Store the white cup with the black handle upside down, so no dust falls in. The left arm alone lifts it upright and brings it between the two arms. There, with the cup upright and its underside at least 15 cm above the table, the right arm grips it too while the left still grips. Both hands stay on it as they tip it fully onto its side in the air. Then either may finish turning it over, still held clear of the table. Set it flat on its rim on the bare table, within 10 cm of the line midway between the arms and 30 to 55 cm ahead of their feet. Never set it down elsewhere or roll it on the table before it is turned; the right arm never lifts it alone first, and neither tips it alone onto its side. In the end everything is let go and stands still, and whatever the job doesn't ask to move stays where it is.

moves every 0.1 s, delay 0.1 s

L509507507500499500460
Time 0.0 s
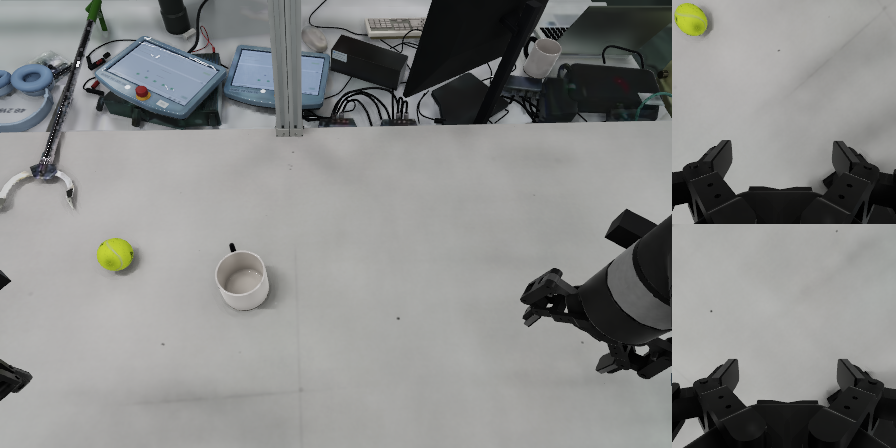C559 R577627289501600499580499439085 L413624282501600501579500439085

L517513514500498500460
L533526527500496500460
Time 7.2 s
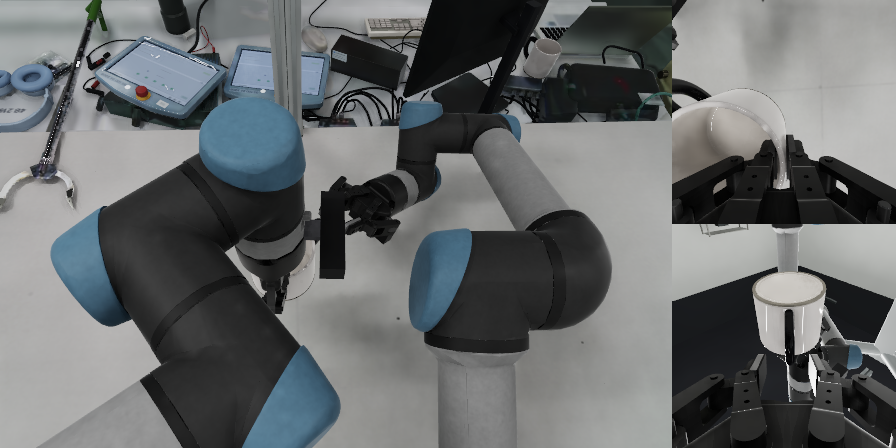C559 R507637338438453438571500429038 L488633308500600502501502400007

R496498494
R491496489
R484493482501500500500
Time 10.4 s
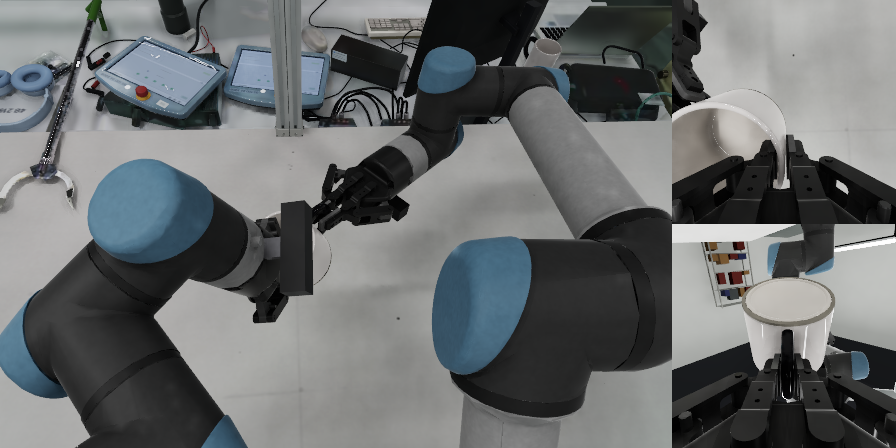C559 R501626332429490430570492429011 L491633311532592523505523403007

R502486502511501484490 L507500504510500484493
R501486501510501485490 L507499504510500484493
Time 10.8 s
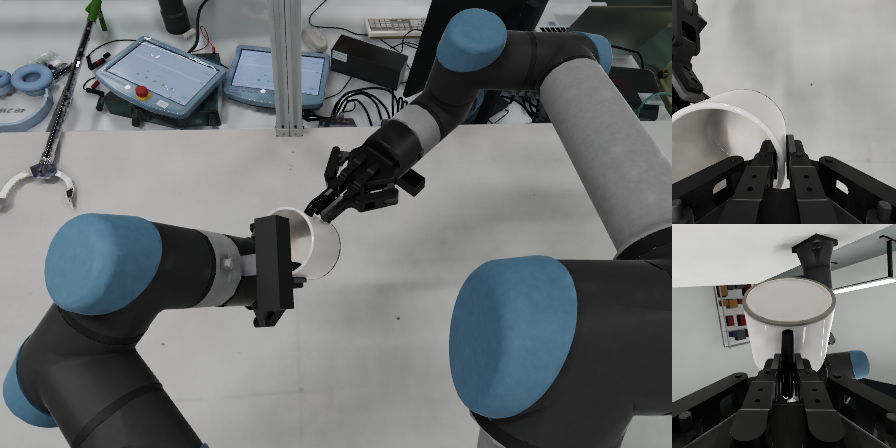C559 R502621332429513431568488428011 L494632312549580535510534407007

R500488500510500484490 L507500505510500484493
R500488500510500484490 L508500505510500484493
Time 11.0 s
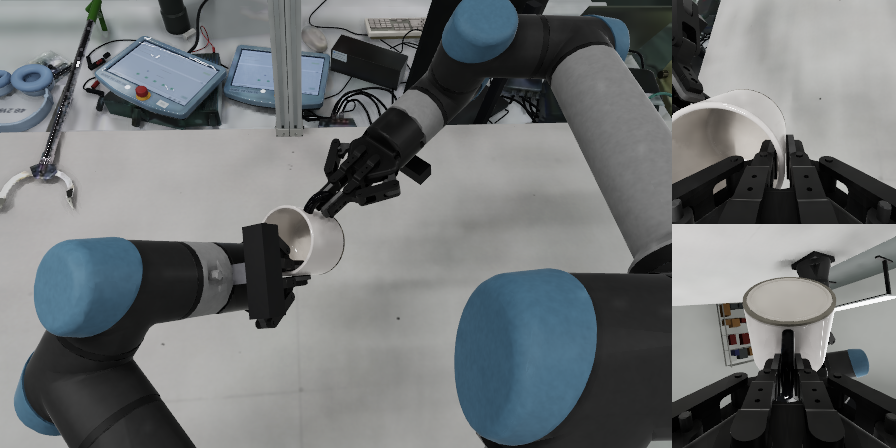C559 R503619333431524432567486427011 L495632313557572540514539409007

R499489499510500484490 L508500505510500484493
R499489499511500484490 L508501505510500484493
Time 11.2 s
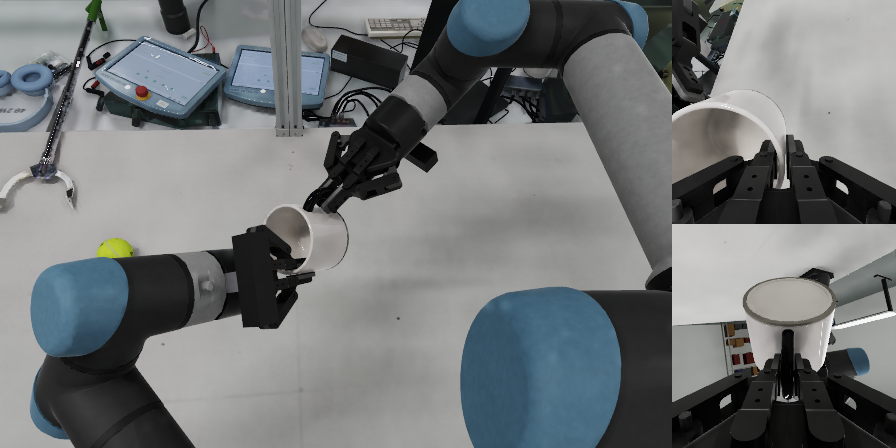C559 R503617333434535434565484426011 L497632314563564544518543412007

R499489499511500484490 L508500505510501484493
R498490499510499484490 L508500505509501484493
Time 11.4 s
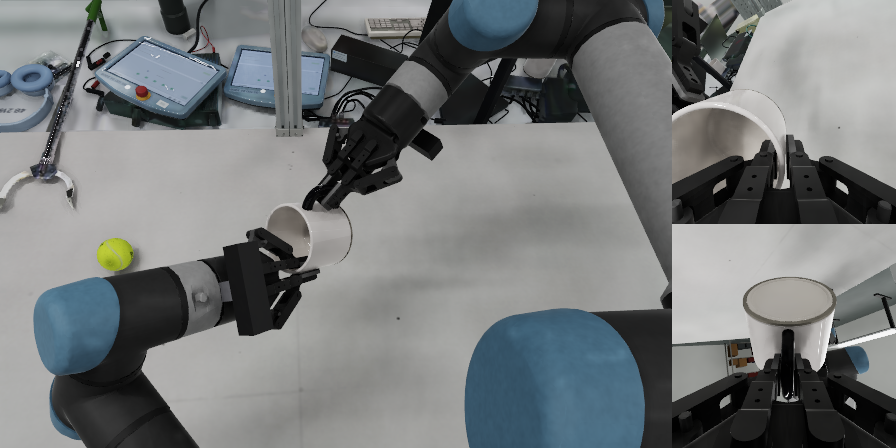C559 R503615333438546437563482425011 L498631315569554548523547415007

R498491498510499484490 L508500505510500485493
R497491498510500485490 L508500505510500485493
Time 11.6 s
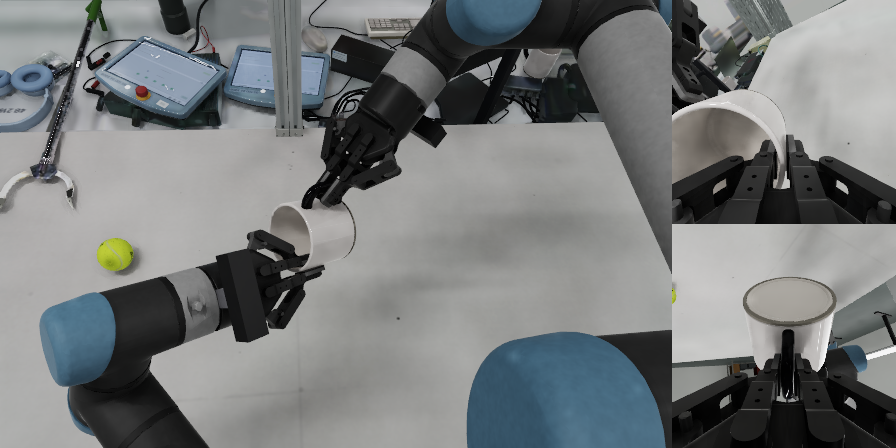C559 R503614333443556440562481424011 L500631316575544551527550417007

R497491498510500485490 L508499506510500484493
R497492498510500484490 L508499506509501484493
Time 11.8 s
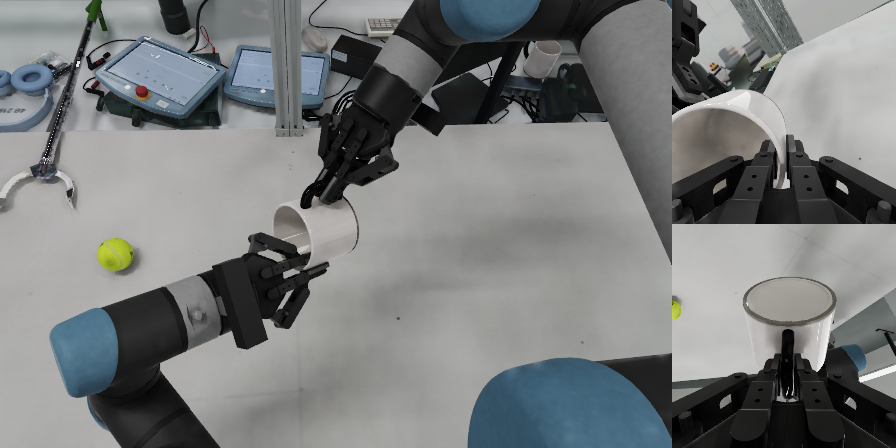C559 R502612333449565444560480422011 L501631317578533553532552421007

R497493498510500484490 L509499506509500484493
R497493497511500484490 L509499506510500485493
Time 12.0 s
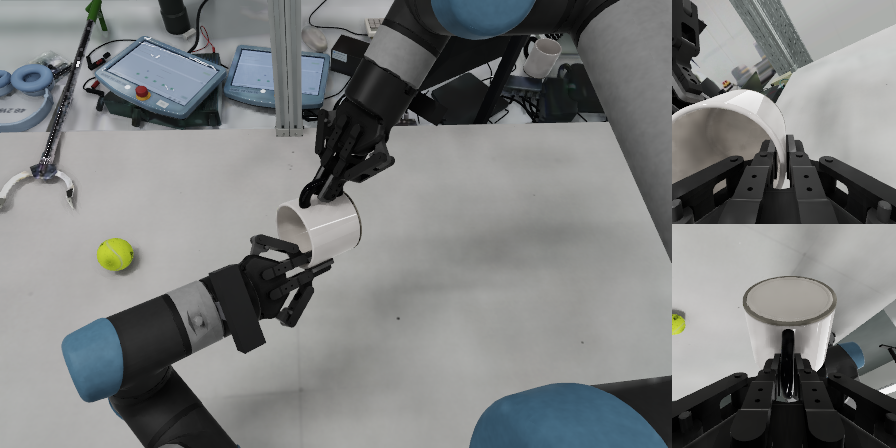C559 R502611332456573448558479421011 L503630318581522555537553424007

R497494498510500485490 L509499506510500484493
R497495498509500486490 L508499505509500486493
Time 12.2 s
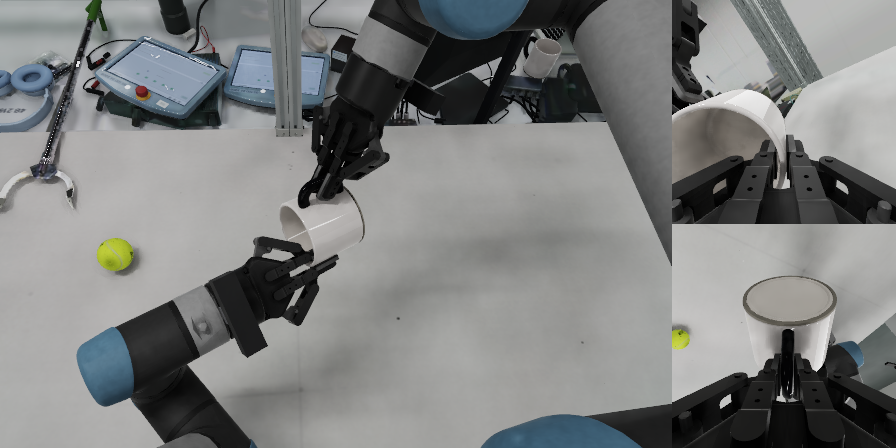C559 R502610332463580453556479420011 L504630320582510556543554428007

R497495498508500487490 L508499505508500487493
R497496498507500489490 L506499504507500490493
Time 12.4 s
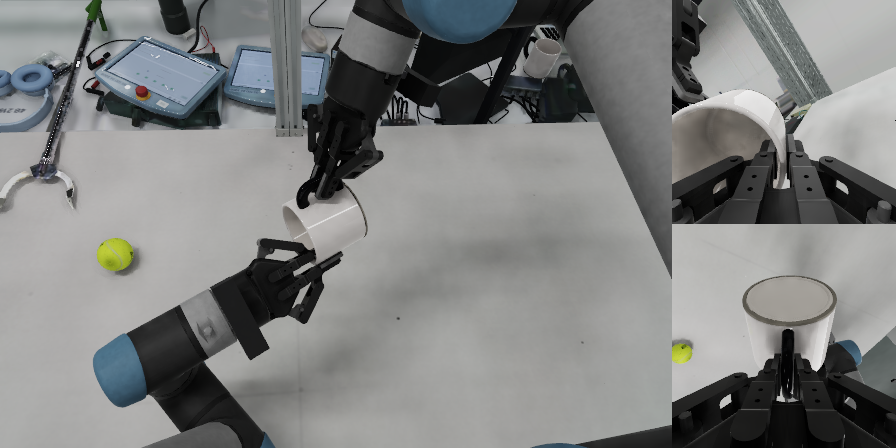C559 R501609332470586458554478418011 L506630321583499556547554431007

R498496498506499491490 L506499504506500491493
R498497498504500494490 L504500502504500494493
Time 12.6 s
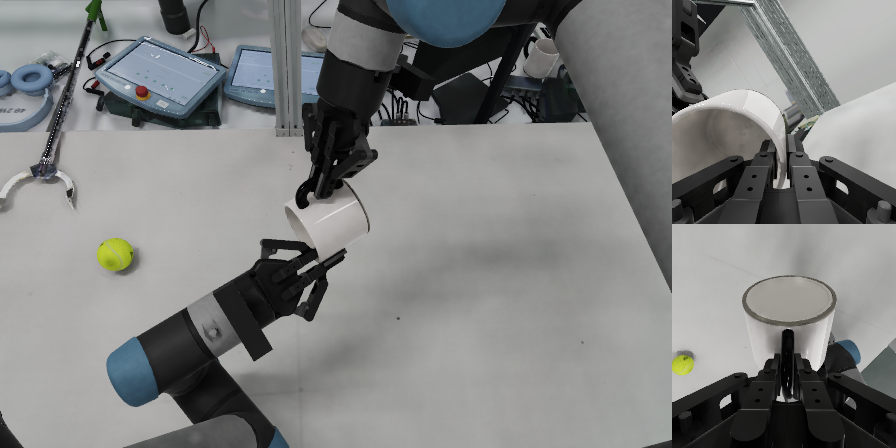C559 R501609332477589462552478418011 L507629321582491556551554433007

R498497498503500495490 L504500502503500495493
R498498498502500497490
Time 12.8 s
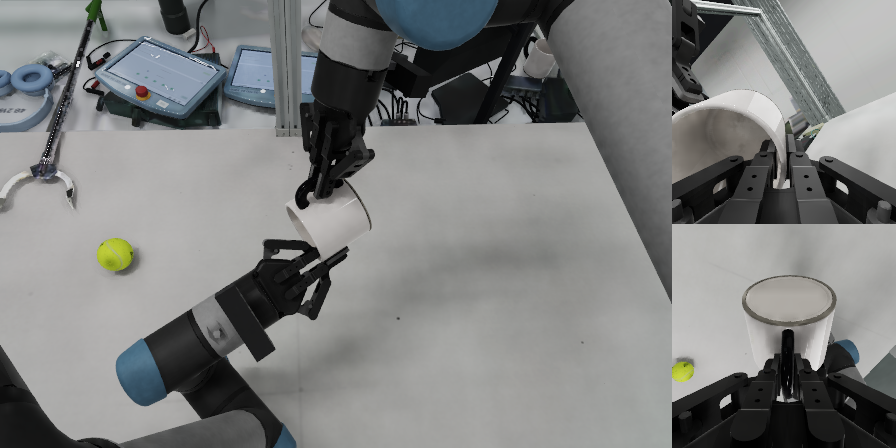C559 R501608332480591464552478417011 L508629322582487556553554435007

R498499499
R499499499 L495503496500500500532
